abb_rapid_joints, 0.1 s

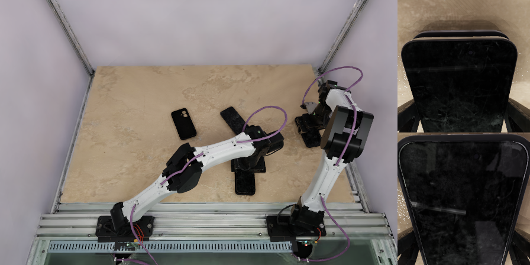R joints -19 125 94 -60 0 -30, 391 -434 13, -1 0 -100, 19 -98 0, 76. L joints -66 146 136 -80 0 -63, 202 -140 33, 0 1 -100, -5 -100 -1, 71. Camera -157 28 950, 50 1 -87, 0 -100 -1
T_ROB_R: MoveAbsJ [-18.8,124.9,94.4,-59.8,-0.3,-29.6], vmax, fine, tool0;
T_ROB_R: g_MoveTo 75.6;
T_ROB_L: MoveAbsJ [-65.8,146.0,135.8,-80.3,0.0,-62.8], vmax, fine, tool0;
T_ROB_L: g_MoveTo 71.2;

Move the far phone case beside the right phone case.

T_ROB_R: g_MoveTo 33.9;
T_ROB_L: MoveAbsJ [-65.9,145.8,134.6,-79.4,0.0,-62.5], vmax, fine, tool0;
T_ROB_L: g_MoveTo 87.8;
